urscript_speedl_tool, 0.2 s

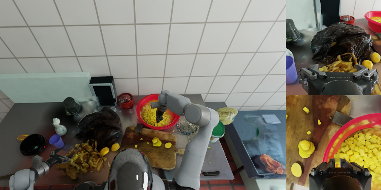R 103 1027 640, -14 99 -1, -15 -1 99, 14. L -520 989 397, 28 59 76, 94 -2 -33, 102. Camera 1173, -1 74 68, 100 1 0

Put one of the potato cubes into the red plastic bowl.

speedl(in_tool([-0.186, 0.194, 0.041, 0.11, -0.08, -0.45]), a=5) # right
rq_move(226) # right
speedl(in_tool([0.000, 0.000, 0.000, 0.00, 0.00, 0.00]), a=5) # left
rq_move(0) # left
